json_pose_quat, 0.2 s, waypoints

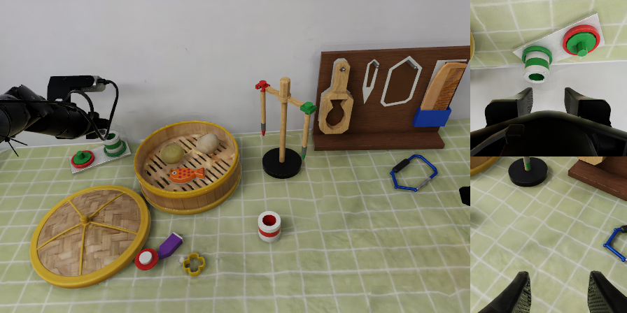R 297 -277 185, 68 45 -58, 54 -84 -1, 34. L 589 361 91, 68 -6 -73, 8 100 0, 41. Camera 18 20 539, 71 4 -70, -1 -100 -7
{"right": {"position": [0.297, -0.277, 0.185], "rotation": [0.133, -0.852, -0.250, -0.441], "gripper": 0.034}, "left": {"position": [0.589, 0.361, 0.091], "rotation": [0.367, 0.039, 0.929, -0.016], "gripper": 0.041}}

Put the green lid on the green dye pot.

{"right": {"position": [0.298, -0.277, 0.184], "rotation": [0.133, -0.852, -0.248, -0.442]}, "left": {"position": [0.578, 0.395, 0.093], "rotation": [0.342, 0.064, 0.937, -0.018], "gripper": 0.036}}
